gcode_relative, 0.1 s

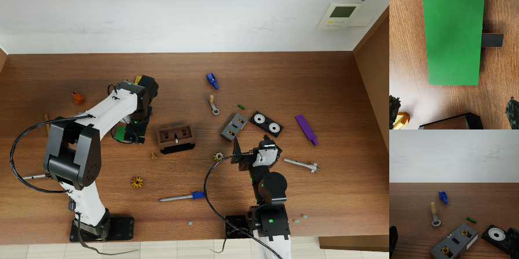R 242 -228 187, 99 9 -7, 9 -99 -5, 94. L 335 149 71, 3 16 -99, 99 -15 0, 94. Camera -46 -36 878, 43 -2 -90, -2 -100 2

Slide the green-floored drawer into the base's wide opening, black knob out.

T2 G91 G1 X0.6 Y0.4 Z-0.3
